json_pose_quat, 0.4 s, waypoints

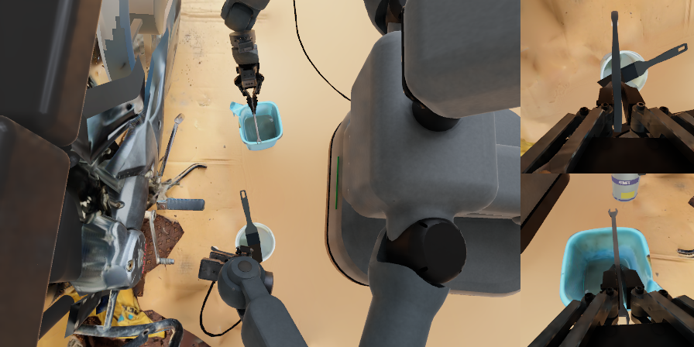R 302 -223 172, -18 72 -68, 97 24 -1, 6. L 299 238 284, 5 -16 -99, -11 -98 16, 10. Camera 253 251 1383, 1 -22 -98, -100 -7 0
{"right": {"position": [0.302, -0.223, 0.172], "rotation": [0.318, -0.566, -0.719, -0.247], "gripper": 0.006}, "left": {"position": [0.299, 0.238, 0.284], "rotation": [0.080, 0.995, -0.051, 0.032], "gripper": 0.010}}

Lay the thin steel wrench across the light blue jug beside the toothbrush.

{"right": {"position": [0.302, -0.221, 0.149], "gripper": 0.000}, "left": {"position": [0.299, 0.239, 0.284], "rotation": [0.080, 0.995, -0.050, 0.032], "gripper": 0.000}}
